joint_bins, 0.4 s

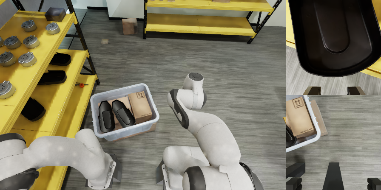R joints -1 -39 0 -159 -1 120 44, 324 -258 713, -1 -1 -100, 0 -100 1, 78. L joints 119 23 7 -138 -23 171 86, -331 658 485, -10 17 -98, 96 29 -4, 30. Camera -164 -13 1559, 55 1 -84, 5 -100 2

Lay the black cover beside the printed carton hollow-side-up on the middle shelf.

128 128 128 128 128 128 128 255 44 127 177 88 171 143 88 97
